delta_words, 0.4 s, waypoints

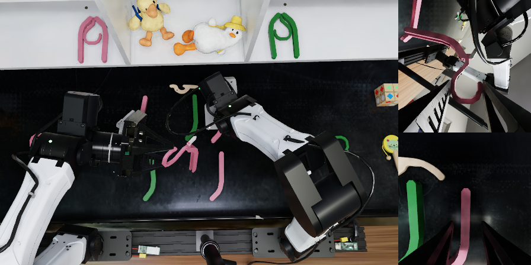R 74 874 268, -1 95 32, 100 -1 6, 40. L -59 666 122, 98 19 -7, 20 -83 52, 46. Camera 891, 1 97 24, 100 -1 0

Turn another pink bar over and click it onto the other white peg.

R left 2 up 1 away 2 tipaway 0 L right 0 tipaway 0 close 46
